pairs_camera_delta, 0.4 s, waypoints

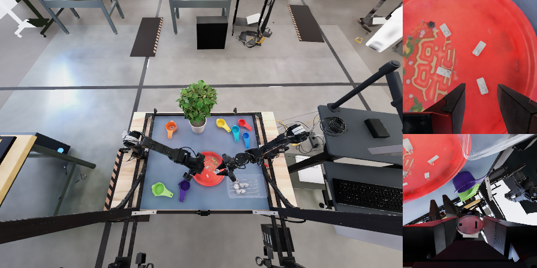R 103 236 878, -87 46 20, 11 57 -81, 33. L -12 244 948, 46 52 72, -54 81 -24, 28. Camera 1035, 0 -43 -90

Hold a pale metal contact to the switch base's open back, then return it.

R: rotation rx=+0.0 ry=+0.0 rz=-0.1 grip=-33 | L: position x=-6 y=+3 z=+10 rotation rx=-1.9 ry=-11.0 rz=-6.0 grip=-1
